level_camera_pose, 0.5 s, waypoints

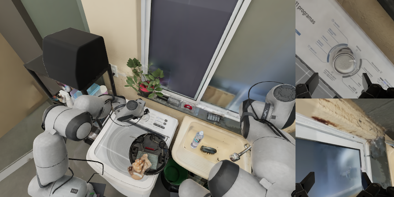R 734 628 491, 59 71 40, -37 67 -65, 88. L -14 1028 643, 18 92 36, 90 -30 31, 83. Camera 1315, 3 78 63, 100 -3 0
R684657373559571540463567435088 L497757411518592536590470531083

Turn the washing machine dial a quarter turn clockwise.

R684657373559571540464567435088 L499765415518591537590470531082
